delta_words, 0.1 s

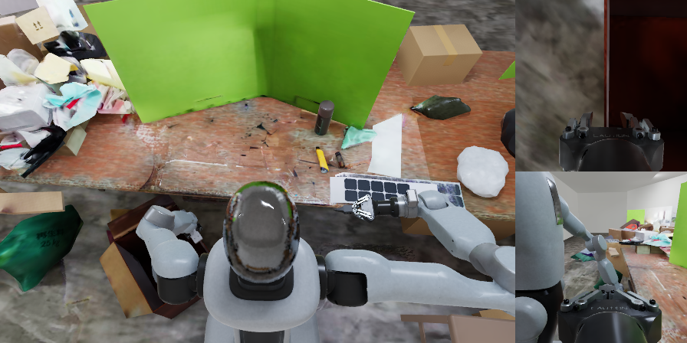R 253 952 415, -98 21 5, 5 0 100, 0. L -361 1611 565, -5 99 17, -79 6 -60, 50. Camera 1913, -1 86 51, 100 1 0

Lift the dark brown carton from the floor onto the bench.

R right 0 tipaway 0 open 1 L left 4 down 31 away 5 tipleft 1 close 4
